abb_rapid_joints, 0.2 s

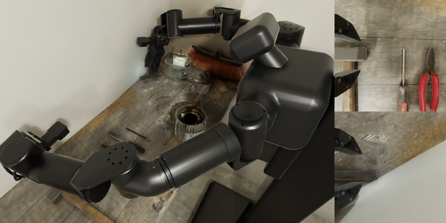R joints -86 -36 84 -71 -28 53 50, 639 -222 69, 28 20 -94, 87 -46 16, 59. L joints 95 122 93 -46 9 -12 -84, 515 499 71, 0 -17 -98, -100 0 0, 59. Camera -19 613 816, 38 -58 -72, -85 -53 -1
T_ROB_R: MoveAbsJ [-85.9,-36.4,83.9,-70.8,-28.2,53.0,50.0], vmax, fine, tool0;
T_ROB_R: g_MoveTo 59.2;
T_ROB_L: MoveAbsJ [94.9,122.1,93.4,-46.4,8.5,-12.4,-84.1], vmax, fine, tool0;
T_ROB_L: g_MoveTo 59.2;

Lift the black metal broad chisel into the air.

T_ROB_R: MoveAbsJ [-86.9,-38.2,85.1,-67.7,-26.1,52.7,54.9], vmax, fine, tool0;
T_ROB_R: g_MoveTo 59.4;
T_ROB_L: g_MoveTo 59.7;
